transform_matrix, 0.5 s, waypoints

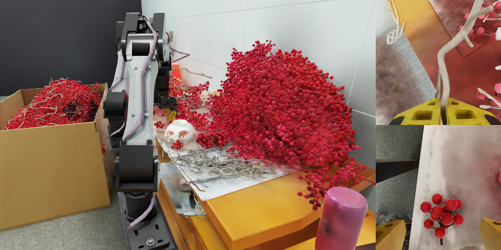R 154 210 37, -4 18 -98, 98 17 0, 65. L 304 613 156, 57 -12 -81, -46 -86 -20, 3. Camera -50 -642 368, 32 87 -37, 94 -35 -1
right matrix: -0.170 0.985 -0.037 0.154 0.967 0.174 0.184 0.210 0.188 -0.005 -0.982 0.037; gripper: 0.065
left matrix: 0.675 -0.464 0.573 0.304 -0.491 -0.863 -0.121 0.613 0.551 -0.200 -0.810 0.156; gripper: 0.003

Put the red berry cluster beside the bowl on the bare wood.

right matrix: -0.141 0.990 -0.024 0.154 0.977 0.143 0.159 0.217 0.161 -0.001 -0.987 0.017; gripper: 0.066
left matrix: 0.681 -0.458 0.572 0.303 -0.477 -0.869 -0.128 0.615 0.556 -0.186 -0.810 0.148; gripper: 0.000
